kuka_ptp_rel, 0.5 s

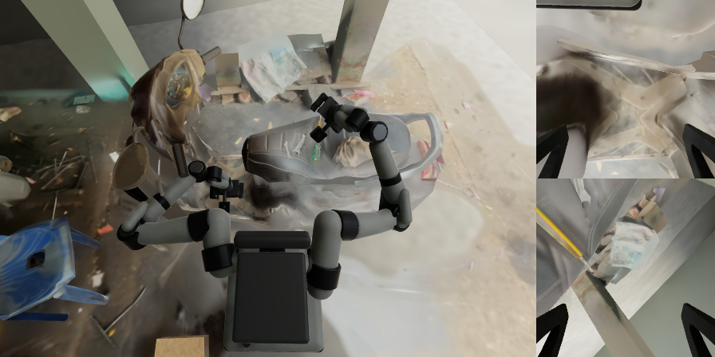R joints -34 55 11 -126 -15 -26 -86, 505 -172 195, 64 30 -71, 31 74 60, 89. L joints -16 82 -15 -141 -20 -48 -86, 305 192 -105, -2 0 -100, -4 100 0, 89. Camera -177 -9 975, 47 3 -88, 2 -100 -2

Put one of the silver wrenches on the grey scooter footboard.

R: PTP_REL {A1 -15.80, A2 -2.83, A3 -25.21, A4 3.93, A5 -6.74, A6 5.26, A7 -3.82}
